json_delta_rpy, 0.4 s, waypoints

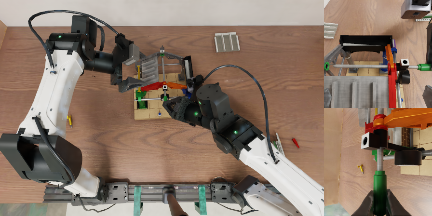R 273 12 211, 45 71 -54, 4 -62 -79, 11. L 367 88 267, 8 -87 -49, -100 -9 0, 92. Camera 62 32 784, 33 -1 -94, 0 -100 0

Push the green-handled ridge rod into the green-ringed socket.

{"right": {"position": {"x": 11.4, "y": 0.9, "z": 2.7}, "rotation": {"roll": 2.0, "pitch": -0.2, "yaw": 0.5}, "grip": 0.00}, "left": {"position": {"x": -0.1, "y": -0.1, "z": 0.0}, "grip": 1.00}}
